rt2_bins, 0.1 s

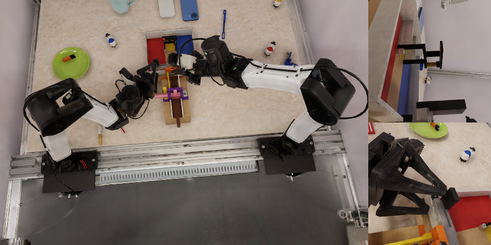R 274 -11 145, 30 83 -47, 95 -21 23, 17. L 302 67 92, 87 -47 -16, 17 -2 99, 58. Camera -143 -11 912, 28 -2 -96, -8 -100 0

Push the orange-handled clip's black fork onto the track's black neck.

0 128 128 128 128 128 128 210 119 134 130 134 128 125 96
